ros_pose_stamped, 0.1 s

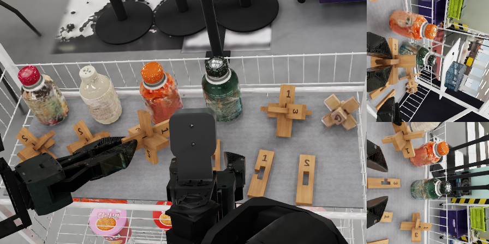R 522 -67 116, 78 12 -61, 10 -99 -7, 41. L 541 64 120, 66 -70 -29, -60 -71 36, 8. Camera 151 -202 733, 56 24 -79, 14 -97 -19
right_pose: {position: {x: 0.5223, y: -0.0674, z: 0.1164}, orientation: {x: -0.896, y: -0.028, z: -0.439, w: 0.055}}
right_gripper: {position: 0.0414}
left_pose: {position: {x: 0.5408, y: 0.0639, z: 0.1203}, orientation: {x: 0.784, y: -0.170, z: 0.492, w: 0.338}}
left_gripper: {position: 0.0079}

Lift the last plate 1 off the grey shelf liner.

right_pose: {position: {x: 0.5383, y: -0.0860, z: 0.1088}, orientation: {x: -0.908, y: 0.000, z: -0.417, w: 0.032}}
right_gripper: {position: 0.0417}
left_pose: {position: {x: 0.5486, y: 0.0623, z: 0.1205}, orientation: {x: 0.815, y: -0.104, z: 0.461, w: 0.335}}
left_gripper: {position: 0.0000}
